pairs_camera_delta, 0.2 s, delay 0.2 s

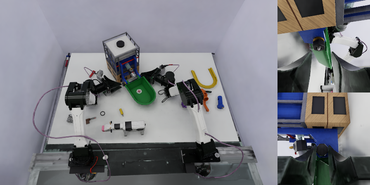R 32 -123 1152, -82 -50 27, -2 51 86, 22. L -129 -48 1096, 86 -43 29, 11 -39 -91, 40. Camera 981, 2 -52 -86

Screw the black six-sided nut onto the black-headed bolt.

R: position x=+0 y=+0 z=+0 grip=-22 | L: position x=+3 y=-2 z=+6 rotation rx=+1.0 ry=-0.5 rz=-0.6 grip=+1
